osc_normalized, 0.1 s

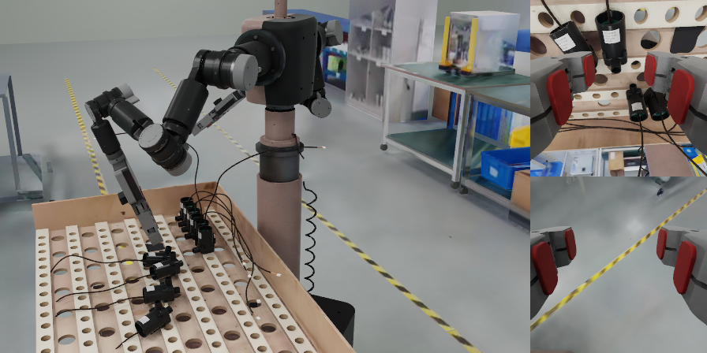R 536 -405 193, 76 1 -65, 2 -100 1, 106. L 214 454 119, -22 -26 -94, 64 -77 6, 68. Base. Camera -730 1816 896, 37 -86 -34, -92 -40 0

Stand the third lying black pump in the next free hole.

[0.000, 0.000, 0.000, 0.000, 0.000, 0.000, -1.00, 0.006, 0.018, -0.010, 0.024, 0.004, 0.050, -0.29, 0.000, 0.000, 0.000]
